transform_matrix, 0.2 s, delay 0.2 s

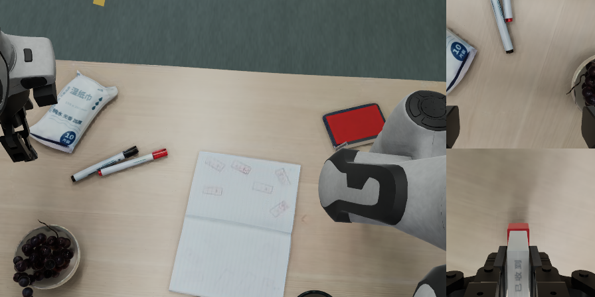R 413 -243 89, 1 0 -100, -36 93 0, 14. L 387 338 258, 0 0 -100, -94 -34 0, 85. Camera 21 -21 1037, 43 6 -90, 13 -99 0
right matrix: -0.932 -0.362 0.010 0.413 -0.362 0.932 0.000 -0.243 -0.010 -0.003 -1.000 0.089; gripper: 0.014
left matrix: 0.343 -0.939 0.000 0.387 -0.939 -0.343 0.001 0.338 -0.001 0.000 -1.000 0.258; gripper: 0.085

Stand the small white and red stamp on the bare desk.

right matrix: -0.929 -0.370 0.001 0.421 -0.370 0.929 0.001 -0.256 -0.001 0.000 -1.000 0.073; gripper: 0.000
left matrix: 0.344 -0.939 0.000 0.387 -0.939 -0.344 0.002 0.338 -0.002 0.000 -1.000 0.258
